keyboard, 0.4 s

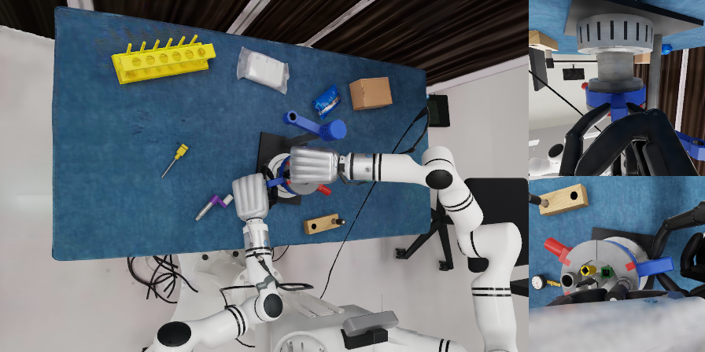R 451 780 69, 26 95 -18, -97 26 -3, 17, tips -9 99 114, -28 114 143, -26 72 85, -38 80 64, -56 81 57. L 415 849 43, 92 22 33, -34 -1 94, 17, tips 21 98 106, 48 120 135, 41 79 83, 54 82 67, 68 86 54. Camera 967, 42 91 6, 91 -42 0

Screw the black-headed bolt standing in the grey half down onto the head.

R> d1 e6 j2 x17 L> x17
